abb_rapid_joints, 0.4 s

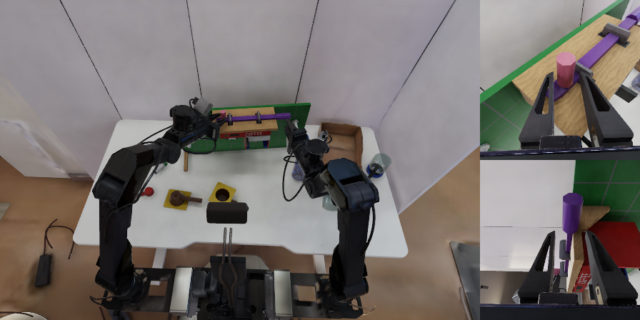R joints 16 118 -42 -78 5 90, 480 -175 258, 94 35 1, 2 -1 -100, 34. L joints -25 119 -79 -26 -13 4, 491 53 278, 74 -61 -28, -64 -77 0, 29. Camera -170 -31 992, 57 2 -82, 3 -100 0
T_ROB_R: MoveAbsJ [16.4,118.0,-41.6,-78.1,4.5,89.8], vmax, fine, tool0;
T_ROB_R: g_MoveTo 34.4;
T_ROB_L: MoveAbsJ [-25.4,118.8,-78.6,-25.7,-13.5,3.6], vmax, fine, tool0;
T_ROB_L: g_MoveTo 29.0;

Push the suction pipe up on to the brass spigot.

T_ROB_R: g_MoveTo 35.3;
T_ROB_L: MoveAbsJ [-23.6,111.4,-69.0,-28.8,-15.1,4.1], vmax, fine, tool0;
T_ROB_L: g_MoveTo 29.2;
